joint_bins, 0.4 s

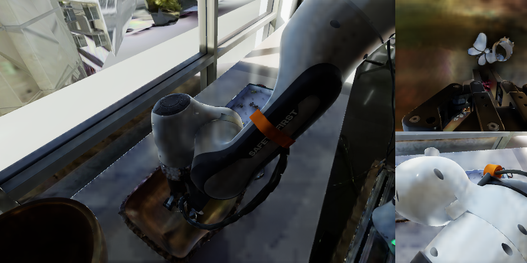R joints 39 25 0 -117 -2 143 33, 463 378 24, 1 0 -100, -13 99 0, 17. Camera 203 568 574, 54 -53 -66, -72 -69 -4

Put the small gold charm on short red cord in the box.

128 128 127 128 128 127 129 0
